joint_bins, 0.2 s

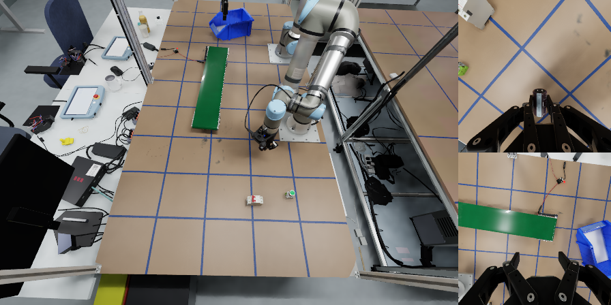R joints 94 -91 88 -91 -91 -2, 494 -206 352, 6 -1 -100, 11 -99 1, 87. L joints -26 -73 -140 -58 91 21, 251 591 104, 0 0 -100, 69 -73 0, 31. Camera 465 1135 1015, -2 -48 -88, -100 -1 4

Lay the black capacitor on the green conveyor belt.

128 128 128 128 128 128 254 123 131 130 123 128 123 0
